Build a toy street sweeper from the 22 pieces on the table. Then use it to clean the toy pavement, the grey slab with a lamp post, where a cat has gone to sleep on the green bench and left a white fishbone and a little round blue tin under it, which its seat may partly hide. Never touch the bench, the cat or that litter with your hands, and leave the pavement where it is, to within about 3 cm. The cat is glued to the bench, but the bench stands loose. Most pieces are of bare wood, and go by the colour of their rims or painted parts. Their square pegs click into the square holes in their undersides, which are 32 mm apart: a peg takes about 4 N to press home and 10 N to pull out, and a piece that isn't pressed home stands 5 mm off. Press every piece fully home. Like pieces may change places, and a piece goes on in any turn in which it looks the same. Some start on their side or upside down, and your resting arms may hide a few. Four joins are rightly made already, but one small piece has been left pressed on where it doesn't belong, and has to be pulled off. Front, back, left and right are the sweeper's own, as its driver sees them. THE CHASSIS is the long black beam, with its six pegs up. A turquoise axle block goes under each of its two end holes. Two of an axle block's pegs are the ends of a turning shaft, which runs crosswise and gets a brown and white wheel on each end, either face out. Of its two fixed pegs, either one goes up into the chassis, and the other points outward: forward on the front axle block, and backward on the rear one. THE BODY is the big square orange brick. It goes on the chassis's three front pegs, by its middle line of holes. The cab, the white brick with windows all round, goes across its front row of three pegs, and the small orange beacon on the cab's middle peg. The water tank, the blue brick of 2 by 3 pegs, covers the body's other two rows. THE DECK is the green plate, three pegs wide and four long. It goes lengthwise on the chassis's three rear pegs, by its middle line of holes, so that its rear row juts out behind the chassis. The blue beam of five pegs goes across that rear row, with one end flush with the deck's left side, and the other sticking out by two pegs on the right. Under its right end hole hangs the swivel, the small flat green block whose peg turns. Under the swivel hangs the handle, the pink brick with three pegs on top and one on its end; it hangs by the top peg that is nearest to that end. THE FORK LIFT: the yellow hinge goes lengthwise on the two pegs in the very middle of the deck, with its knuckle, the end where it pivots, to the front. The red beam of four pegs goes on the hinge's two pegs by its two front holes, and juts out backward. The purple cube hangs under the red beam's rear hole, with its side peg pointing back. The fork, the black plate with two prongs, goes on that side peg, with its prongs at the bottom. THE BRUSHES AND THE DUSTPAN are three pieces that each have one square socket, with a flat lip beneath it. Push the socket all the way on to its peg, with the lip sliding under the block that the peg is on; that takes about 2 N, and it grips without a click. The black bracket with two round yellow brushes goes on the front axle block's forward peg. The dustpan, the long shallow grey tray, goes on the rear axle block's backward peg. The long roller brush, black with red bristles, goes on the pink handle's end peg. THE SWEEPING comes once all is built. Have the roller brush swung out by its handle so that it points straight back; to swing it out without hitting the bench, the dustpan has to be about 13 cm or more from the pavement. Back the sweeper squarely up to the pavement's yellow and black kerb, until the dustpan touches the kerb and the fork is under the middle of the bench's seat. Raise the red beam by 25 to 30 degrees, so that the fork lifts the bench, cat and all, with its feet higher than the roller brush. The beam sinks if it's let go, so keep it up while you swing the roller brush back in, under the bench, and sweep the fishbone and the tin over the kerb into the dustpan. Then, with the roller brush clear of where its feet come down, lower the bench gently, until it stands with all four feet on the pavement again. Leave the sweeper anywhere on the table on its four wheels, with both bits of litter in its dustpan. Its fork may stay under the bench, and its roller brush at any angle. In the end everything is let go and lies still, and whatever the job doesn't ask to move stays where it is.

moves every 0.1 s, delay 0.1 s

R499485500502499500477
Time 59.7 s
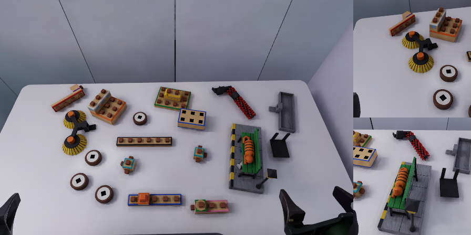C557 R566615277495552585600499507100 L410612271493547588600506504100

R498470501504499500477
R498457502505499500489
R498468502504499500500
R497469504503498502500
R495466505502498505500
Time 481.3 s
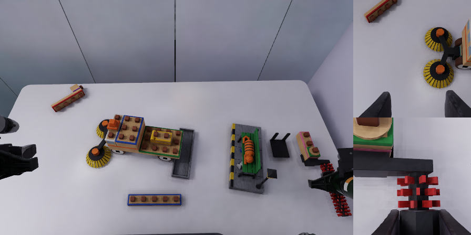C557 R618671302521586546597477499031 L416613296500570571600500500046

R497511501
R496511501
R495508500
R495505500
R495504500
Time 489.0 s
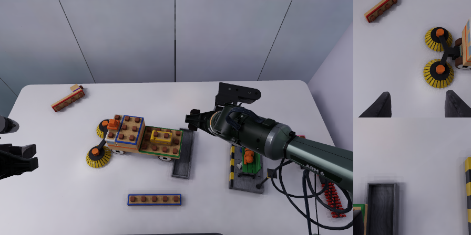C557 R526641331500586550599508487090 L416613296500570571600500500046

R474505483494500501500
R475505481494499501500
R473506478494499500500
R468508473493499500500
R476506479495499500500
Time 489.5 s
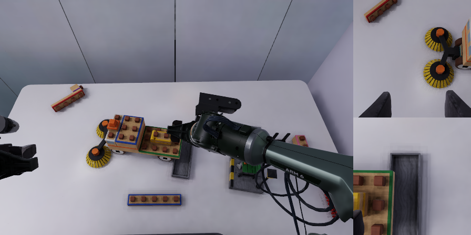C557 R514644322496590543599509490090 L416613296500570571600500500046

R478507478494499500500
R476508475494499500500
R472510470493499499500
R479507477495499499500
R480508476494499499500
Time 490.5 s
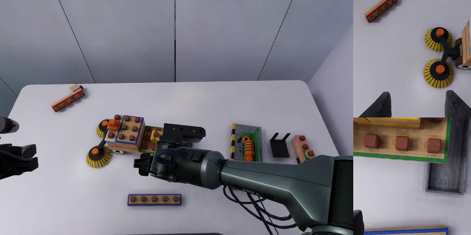C557 R495654302495596528600506496090 L416613296500570571600500500046

R480515468494498497500
R485511474495498498500
R488510478496499498500
R490510482497499498500
R491510484498499498500
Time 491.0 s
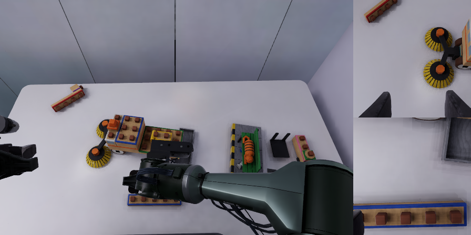C557 R489659292497597522600504499090 L416613296500570571600500500046

R492509486
R492506488498500499500
R493504490
R493503491
R493503491499500500500
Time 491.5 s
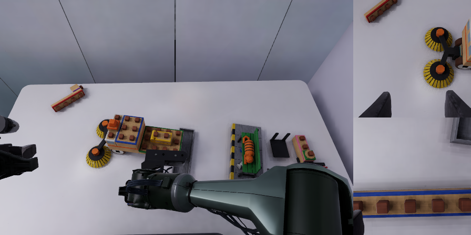C557 R487664287499598520600501500090 L416613296500570571600500500046

R493503491
R494503491499499500500
R495502494
R496500496
R496499497
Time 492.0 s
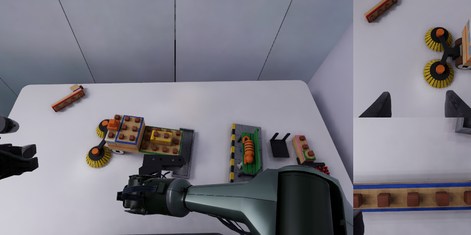C557 R486666285500598519600500500090 L416613296500570571600500500046

R497498497
R497498497
R497498497
R497498498
R498498499
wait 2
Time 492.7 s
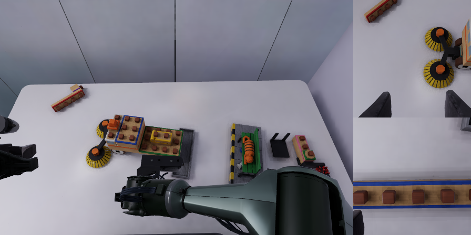C557 R484665284498598519600501501090 L416613296500570571600500500046

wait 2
R501509502
R502516504
R502518504
R503518504
R504516506
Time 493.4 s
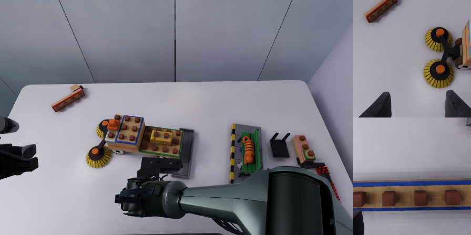C557 R484669284498598518600502500090 L416613296500570571600500500046

R504514507
R504512507
R504509506
R504509506
R504510506
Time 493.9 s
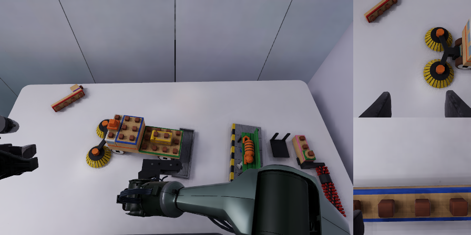C557 R484673285498598518600502500090 L416613296500570571600500500046

R505511506
R505509505
R505505504
R505503504
R505502504
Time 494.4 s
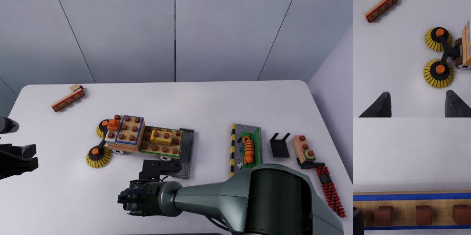C557 R484676285498598518600502500090 L416613296500570571600500500046

R505502504
R505502504
R504502503
R502501501500500500460
R501500501500500500460
R500500500500500500460
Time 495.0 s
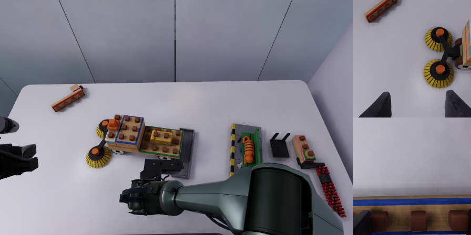C557 R485676286499598518600501500077 L416613296500570571600500500046

R500500500500500500460
R500500500500500500460
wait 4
R500488500
R501476500
R499461504501501502490
R498449507501503505490
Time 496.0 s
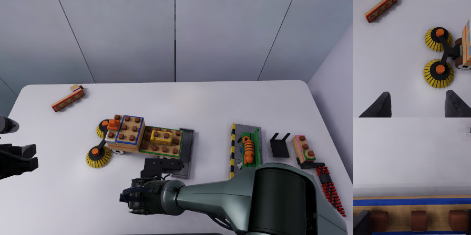C557 R485673287499598519600501500077 L416613296500570571600500500046

R501439513502505507490
R505434518503506509490
R514434522503506508490
R520435524503505507490
R529439525503505506490
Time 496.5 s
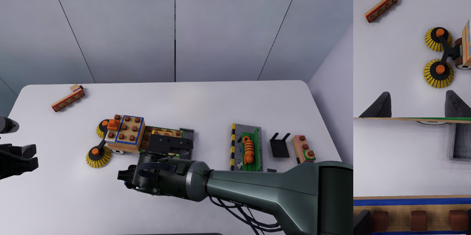C557 R487650294491597523599511493077 L416613296500570571600500500046

R534443525503504505490
R540447524503504504490
R544450523503503503490
R546453524505502503490
R547454524506501504490
